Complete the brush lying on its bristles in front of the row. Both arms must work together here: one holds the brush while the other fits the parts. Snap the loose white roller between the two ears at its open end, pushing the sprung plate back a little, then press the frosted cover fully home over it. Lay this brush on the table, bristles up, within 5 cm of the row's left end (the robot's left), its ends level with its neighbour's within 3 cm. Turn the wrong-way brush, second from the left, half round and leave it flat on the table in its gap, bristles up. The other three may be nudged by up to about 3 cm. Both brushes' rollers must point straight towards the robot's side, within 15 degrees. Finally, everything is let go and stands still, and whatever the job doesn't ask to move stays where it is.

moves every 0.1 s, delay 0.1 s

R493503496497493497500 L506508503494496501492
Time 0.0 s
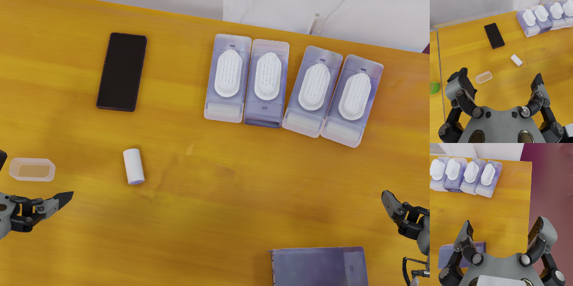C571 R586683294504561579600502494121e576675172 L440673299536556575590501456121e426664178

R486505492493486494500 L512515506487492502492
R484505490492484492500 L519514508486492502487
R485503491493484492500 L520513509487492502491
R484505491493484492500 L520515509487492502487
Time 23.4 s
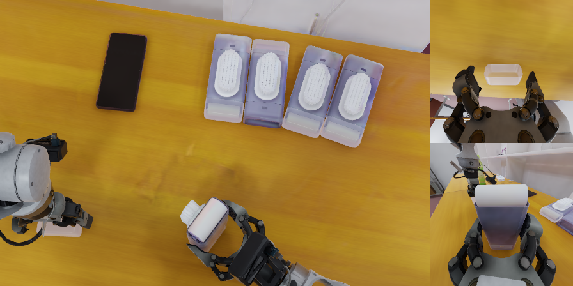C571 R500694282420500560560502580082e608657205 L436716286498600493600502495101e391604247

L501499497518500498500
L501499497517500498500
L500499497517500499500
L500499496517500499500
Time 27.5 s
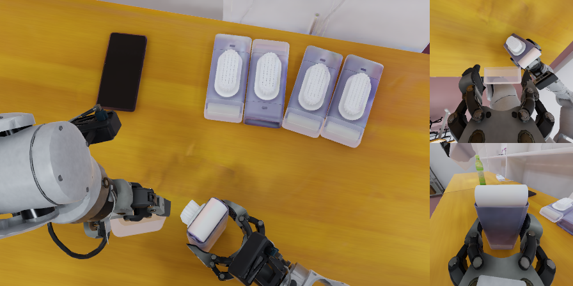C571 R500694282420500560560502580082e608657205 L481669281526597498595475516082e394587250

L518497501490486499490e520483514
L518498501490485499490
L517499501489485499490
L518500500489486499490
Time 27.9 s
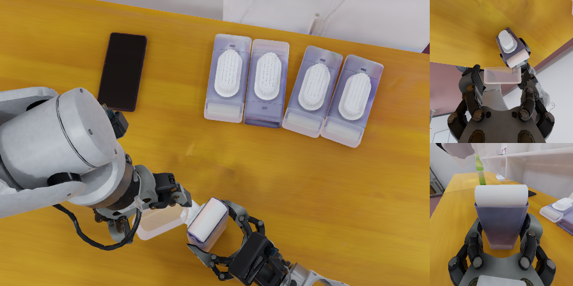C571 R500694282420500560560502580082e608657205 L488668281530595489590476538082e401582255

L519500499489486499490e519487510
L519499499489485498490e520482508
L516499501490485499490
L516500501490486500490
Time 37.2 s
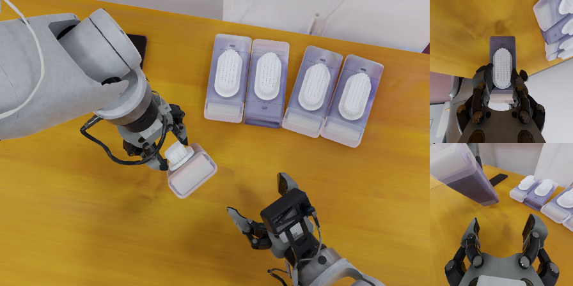C571 R520696299446527580584511553095e613653202 L489683312528595489580483558035e434572268

R506496531494510498500 L501495516511506504490
R505496531494510498493 L501497515511506504490
R507499534492511497494 L500498518512507505490
R505495532494510497500 L501498515510506504490
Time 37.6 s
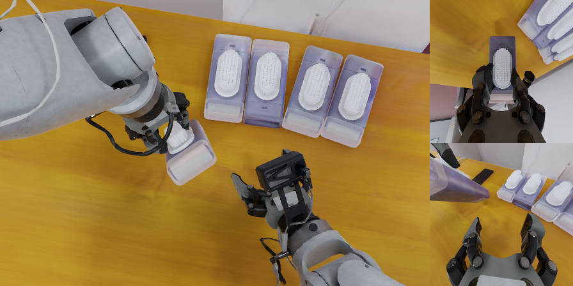C571 R523696310459537583591512540087e608655208 L489682318522598502585480548035e437570267

R505495532494510497493e480504520 L500499516511506504490
R506498534493511497494e475503523 L500500518512507505490
R505496531494510498500 L500500515510506505490
R505497531494510498493 L500501515511506505490
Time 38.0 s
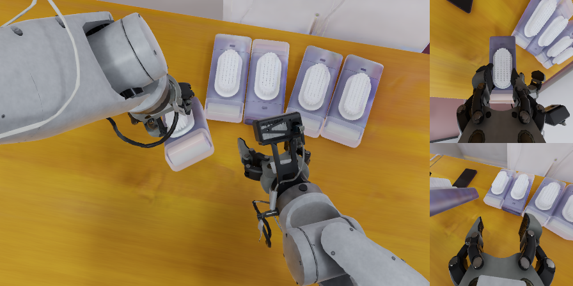C571 R525696324475548584597510523080e599655218 L490681326516597517591479536035e440569267

R507498535493512497494 L500502518512507505490
R505496531494510497500 L500503515510506504490
R503495531494510498493 L500504516510505504490
R507498534492512497493 L499506517512506505490
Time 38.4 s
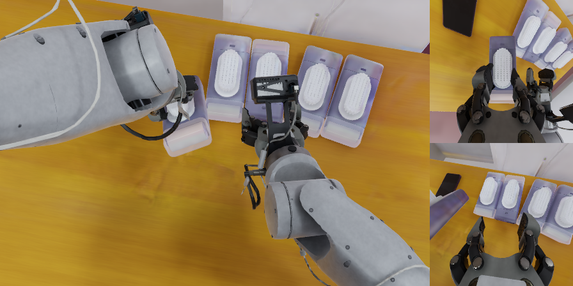C571 R528697337490558581600507507072e588652228 L490681334511594532595480525035e443569268

R505496531493510497500 L500506514510506505490e502508504
R504495532494510497494e461486523 L500508513510506505490e502510505
R507498534492512497494e450480525 L502508517512507504490
R503498528493510499500 L501508514510506504490
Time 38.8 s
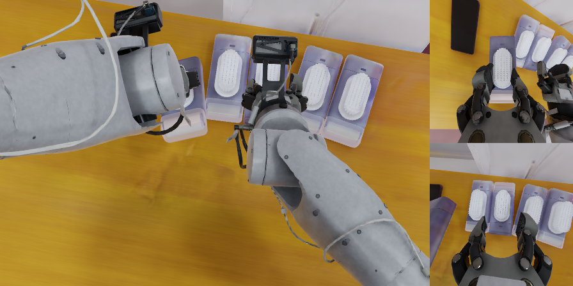C571 R531697350506567574600501490063e575646237 L490683341508588546598484512035e445572269

R499495515497505499500 L499510517511506505490
R499498505 L500511523515508506490
L499509513509505505490
L499509510507504504490
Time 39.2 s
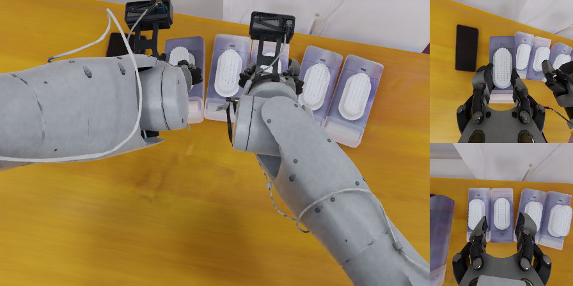C571 R530696353510569572599500486062e566641241 L490686347507581559599490503035e449576271

L500506516510506504490
L500509514510506504490e502516505
L499507507505503503490e499511503
L499506505504502502490
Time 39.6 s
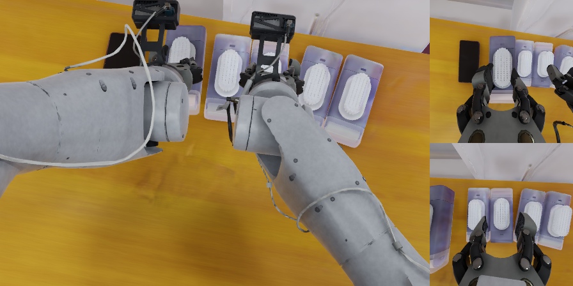C571 R531696354510569572599500486062e566641241 L490688353507574567600496494035e451580272

L500503508505503502490
L500505507505503502490
L500504507504502502490
L500504505504502502490
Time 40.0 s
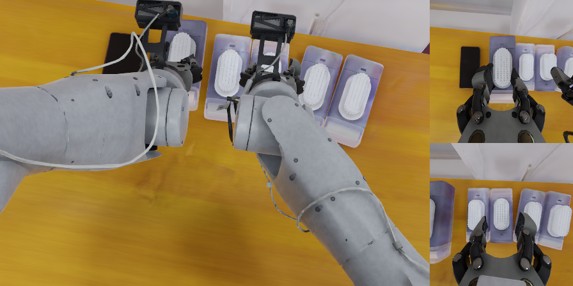C571 R531696354510569572599500486062e566641241 L490689355507569572600499491035e452583273

L500503505504502502490
Re498505497 L500504505503502501490
Re498505497 L500503505503502501490
R498503497 L499502503
